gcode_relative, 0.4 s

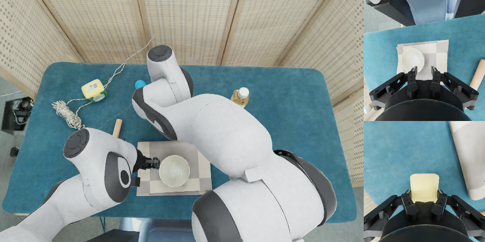R 627 75 79, 1 -1 -100, -96 30 -1, 66. L 350 102 138, 2 -34 -94, -8 94 -34, 42. Camera 256 -20 862, 36 3 -93, 10 -99 0

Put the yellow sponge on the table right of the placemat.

T1 G91 G1 X-0.1 Y0.0 Z0.6 A0.1 B0.0 C0.0 S66.0
T2 G91 G1 X0.0 Y0.0 Z0.0 A0.0 B0.0 C0.0 S42.4
